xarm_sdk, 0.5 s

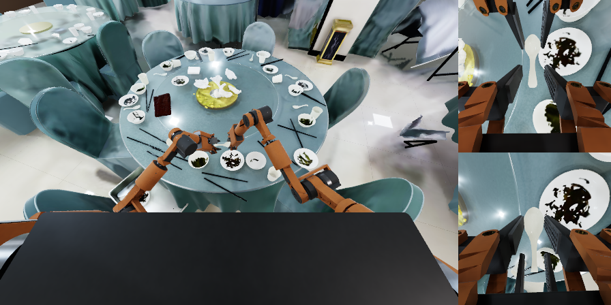R 567 -10 116, 34 19 -92, -91 -18 -37, 33. L 547 53 130, 43 -40 -81, -90 -16 -40, 37. Base. Camera 58 -1 823, 54 -1 -84, 0 -100 1
right.set_servo_cartesian([566.9, -10.3, 115.5, -158.0, 6.4, -75.9])
right.set_gripper_position(382)
left.set_servo_cartesian([546.9, 53.1, 130.5, -153.5, -25.4, -92.2])
left.set_gripper_position(432)
base.move(0.0, 0.0, 0.0)

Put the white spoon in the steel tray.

right.set_servo_cartesian([566.9, -10.3, 115.5, -157.9, 6.5, -75.8])
right.set_gripper_position(255)
left.set_servo_cartesian([549.4, 51.2, 126.5, -153.4, -25.4, -92.1])
left.set_gripper_position(408)
